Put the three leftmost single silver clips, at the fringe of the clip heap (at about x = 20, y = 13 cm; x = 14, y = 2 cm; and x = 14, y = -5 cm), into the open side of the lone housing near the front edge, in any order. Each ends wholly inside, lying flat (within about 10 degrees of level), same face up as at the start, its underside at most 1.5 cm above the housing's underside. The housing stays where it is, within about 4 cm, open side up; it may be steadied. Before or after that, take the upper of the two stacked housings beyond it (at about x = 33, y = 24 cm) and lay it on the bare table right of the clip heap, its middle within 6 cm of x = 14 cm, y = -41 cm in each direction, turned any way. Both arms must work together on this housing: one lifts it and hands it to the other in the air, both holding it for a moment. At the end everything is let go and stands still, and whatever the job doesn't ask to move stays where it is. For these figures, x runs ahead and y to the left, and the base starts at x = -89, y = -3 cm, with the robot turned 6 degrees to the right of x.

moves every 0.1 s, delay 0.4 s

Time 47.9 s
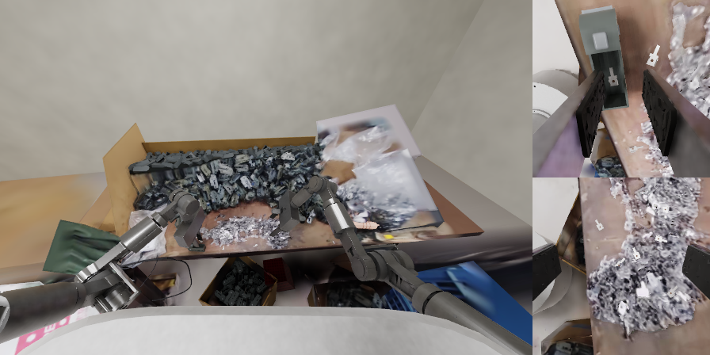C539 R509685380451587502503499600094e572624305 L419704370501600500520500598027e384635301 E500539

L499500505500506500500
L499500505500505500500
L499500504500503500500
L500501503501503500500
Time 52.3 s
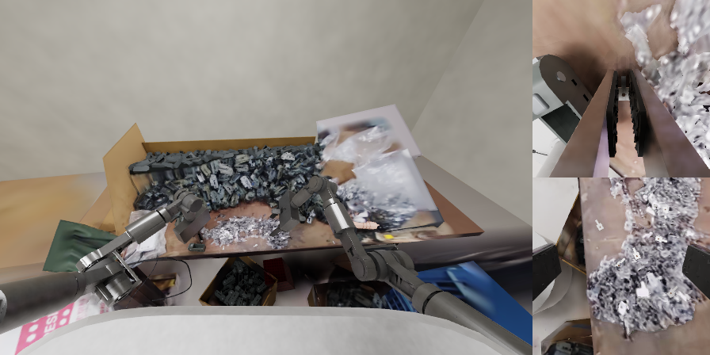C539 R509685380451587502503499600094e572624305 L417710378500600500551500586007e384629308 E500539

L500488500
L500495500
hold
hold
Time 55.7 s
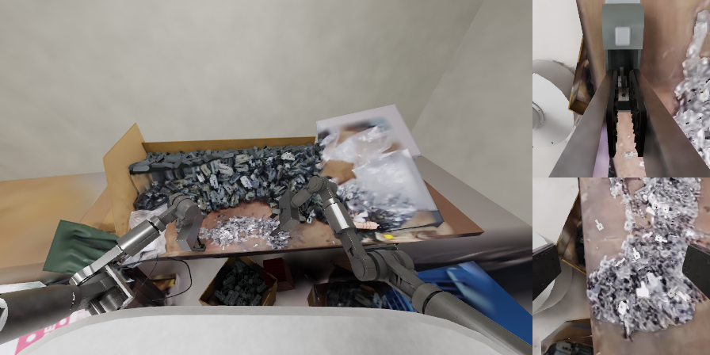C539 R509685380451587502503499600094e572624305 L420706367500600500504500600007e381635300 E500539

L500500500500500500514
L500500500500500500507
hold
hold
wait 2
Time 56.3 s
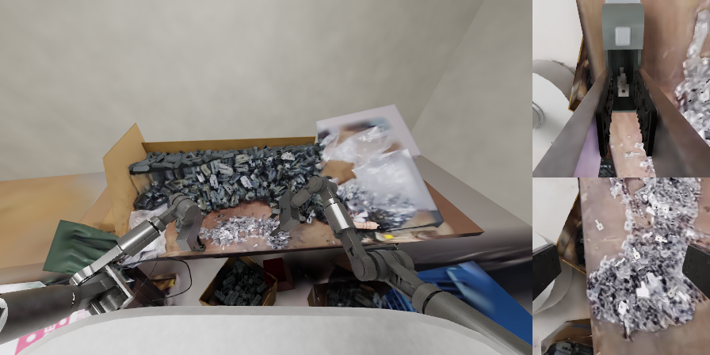C539 R509685380451587502503499600094e572624305 L420706367500600500504500600016e381635300 E500539

hold
L500497500500500500505
L500493500500500500505
L500489500
L500486500
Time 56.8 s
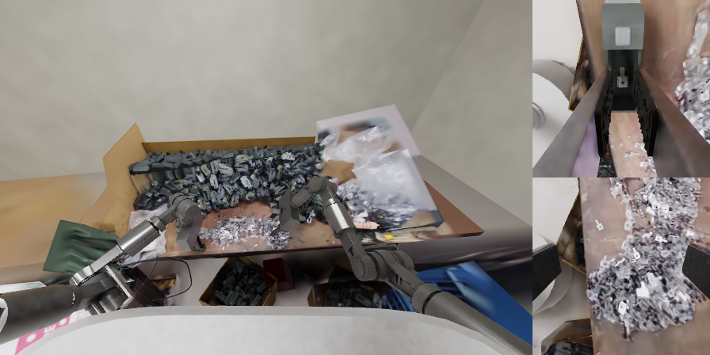C539 R509685380451587502503499600094e572624305 L420706367500600500504500600015e381635300 E500539

L500491500
L500498500
hold
hold
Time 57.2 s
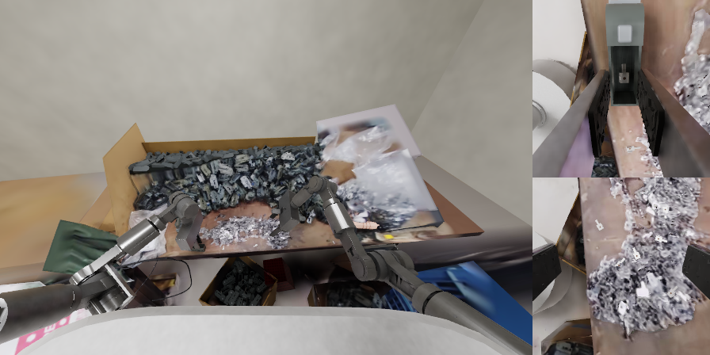C539 R509685380451587502503499600094e572624305 L420702367500600500505500600019e381635300 E500539

hold
L501500500500501500500e501500501
L504501500500505500500e502499502
L508502500500510500500e504499503
L511502500500515500500e506499503
L514503500499519500500e508499504
L517504500499522500500e510498505
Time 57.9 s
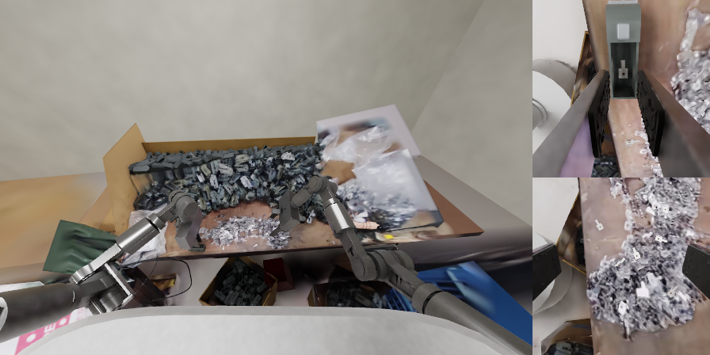C539 R509685380451587502503499600094e572624305 L421702367500600500506500600019e381635301 E500539

L520504501500524499500e510499505
L521504500500527499500e510499504
L521504500500528500500e511498505
L522504500500528500500e512498505
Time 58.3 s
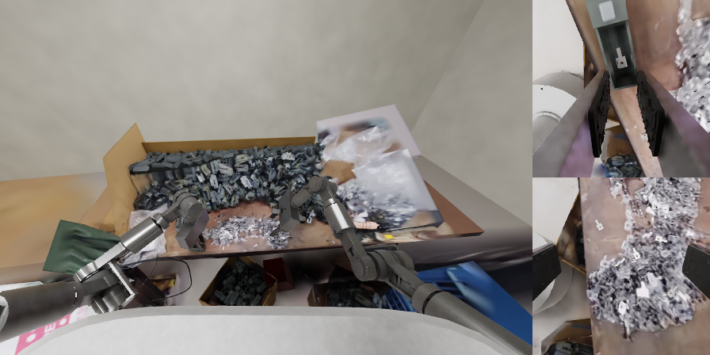C539 R509685380451587502503499600094e572624305 L426703367500600499535501594019e384634302 E500539

L522503500500529500500e511498505
L521503499500529500500e511498505
L520503499501527499500e510498504
L519503499501525499500e509498504
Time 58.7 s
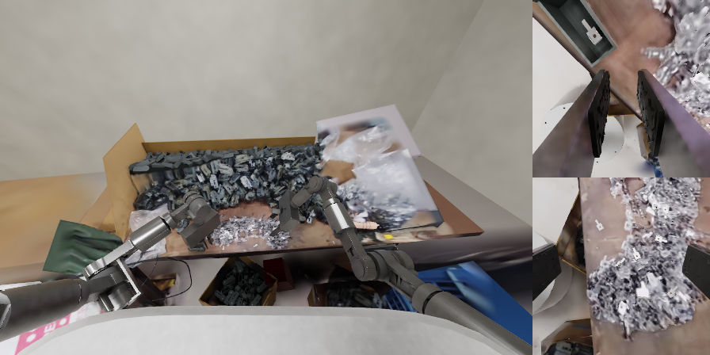C539 R509685380451587502503499600094e572624305 L434705367500600499570500572019e389633305 E500539

L516503499500523500500e510497504
L515502500500520501500e510497504
L512501500500516500500e508498503
L509501500500512500500e505499502
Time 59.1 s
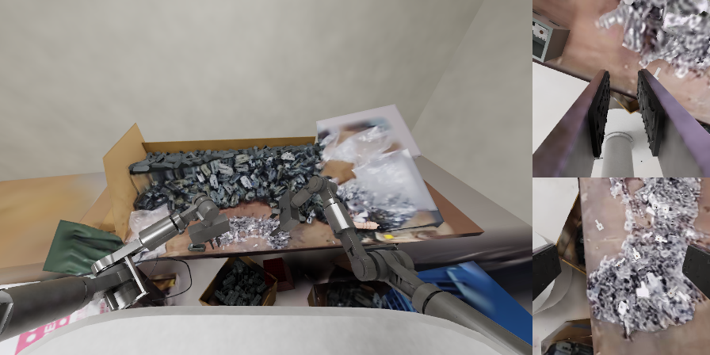C539 R509685380451587502503499600094e572624305 L442706366501600500591499542019e393632306 E500539

L505501500500507500500e503499501
L502500500e501500500
hold
hold
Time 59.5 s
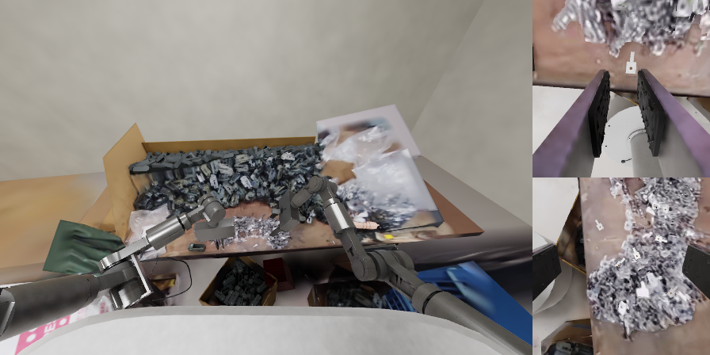C539 R509685380451587502503499600094e572624305 L447707366500600500599500514019e396631308 E500539

hold
hold
L501503503
L501505506
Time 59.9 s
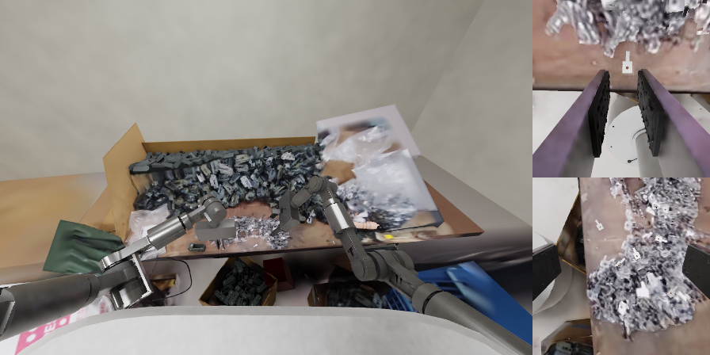C539 R509685380451587502503499600094e572624305 L448707366500600500599500511019e397631308 E500539

L501507508500501500500
L501509509500502500500
L501506506
L501505502
L501508501
L500508501
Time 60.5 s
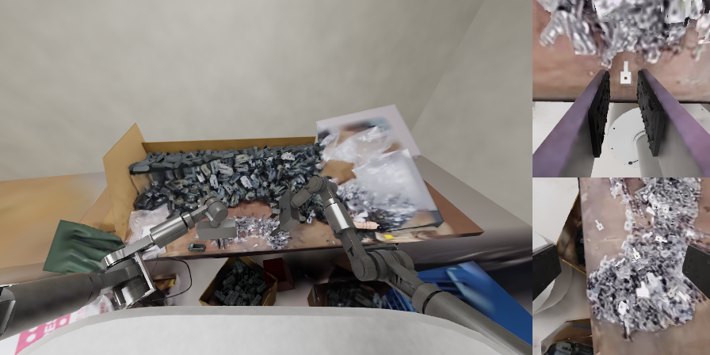C539 R509685380451587502503499600094e572624305 L448709369500600500600500510019e398630309 E500539

L500507500
L500505500
L500504500
L500503500e503504496
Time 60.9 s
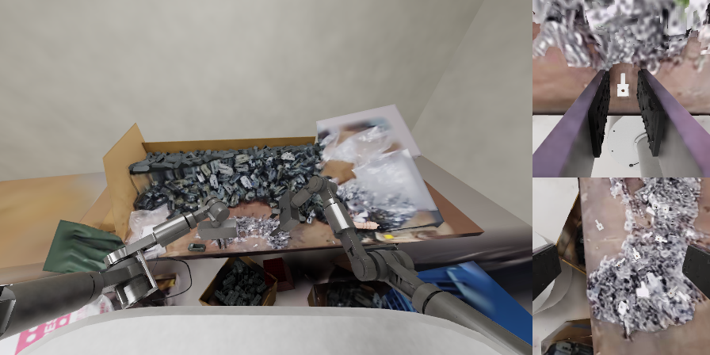C539 R509685380451587502503499600094e572624305 L449712370500600500600500509019e400630309 E500539

L500503500e503504496
L501501500
L501499500
L500499500501500500481
